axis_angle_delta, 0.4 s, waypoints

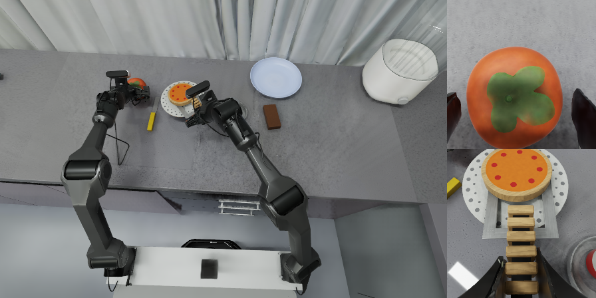R 453 36 143, 51 38 -77, 59 -81 0, 22. L 605 325 49, 73 4 -68, 5 -100 -1, 95. Camera 22 -46 798, 41 1 -91, 4 -100 1

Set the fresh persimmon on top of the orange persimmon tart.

right position: -3.1 -2.2 -1.3; rotation: -0.64 0.73 0.24 2.1; gripper: 0.0
left position: 2.0 0.3 -0.4; rotation: -0.21 -0.98 0.04 2.1; gripper: 6.0
